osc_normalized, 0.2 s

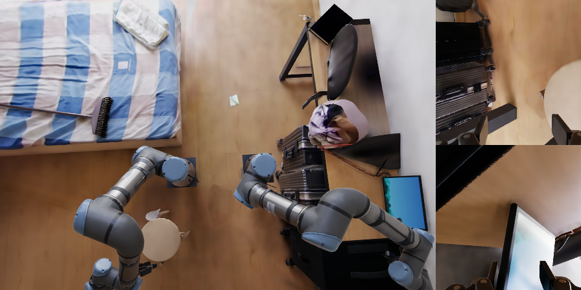R -296 -813 756, 81 -25 -54, 48 80 35, 48. L -470 380 522, 16 -75 -65, 0 66 -75, 70. Camera -112 16 2006, 17 -1 -99, -5 -100 0

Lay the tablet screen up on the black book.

[-0.003, 0.052, 0.007, 0.055, -0.035, 0.046, 0.14, 0.000, 0.000, 0.000, 0.000, 0.000, 0.000, -0.59]
